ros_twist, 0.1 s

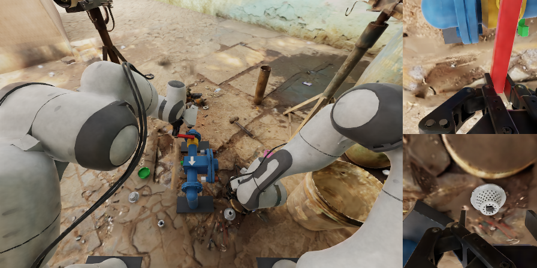R 281 -178 71, -24 25 -94, -71 -70 0, 76. L 630 140 233, 2 13 -99, -100 8 -1, 19. Camera 60 -12 919, 64 1 -76, 1 -100 -1

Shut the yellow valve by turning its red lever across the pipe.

right_twist: {linear: {x: 0.000, y: 0.000, z: 0.000}, angular: {x: 0.00, y: 0.00, z: 0.00}}
right_gripper: {position: 0.077}
left_twist: {linear: {x: -0.024, y: -0.004, z: 0.000}, angular: {x: 0.00, y: 0.00, z: 0.23}}
left_gripper: {position: 0.000}
